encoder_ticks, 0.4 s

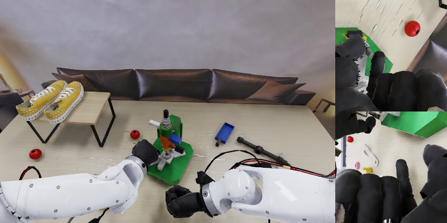R joints -33 -39 -14 -103 -139 -1 -26, 342 -32 60, 68 21 -70, 30 -95 0, 29, tips -44 -127 196, -23 -160 196, -42 -128 96, -29 -131 86, -8 -124 83. L joints 41 -51 5 -100 79 33 -31, 463 84 64, 22 12 -97, 94 -30 17, 20, tips -12 140 197, -9 162 183, -28 134 93, -16 135 89, 2 128 78. Camera 83 -17 686, 72 1 -69, 1 -100 -1
1667,1600,1886,878,472,2039,1748,29,-44,-127,196,-23,-160,196,-42,-128,96,-29,-131,86,-8,-124,83,2515,1465,2105,915,2942,2420,1698,20,-12,140,197,-9,162,183,-28,134,93,-16,135,89,2,128,78

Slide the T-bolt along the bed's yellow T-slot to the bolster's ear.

1667,1600,1886,878,472,2039,1748,32,-44,-127,196,-23,-159,196,-42,-128,96,-29,-131,86,-8,-124,83,2500,1393,2098,938,2955,2457,1516,24,-11,140,197,-8,161,183,-28,134,93,-16,135,89,2,128,78
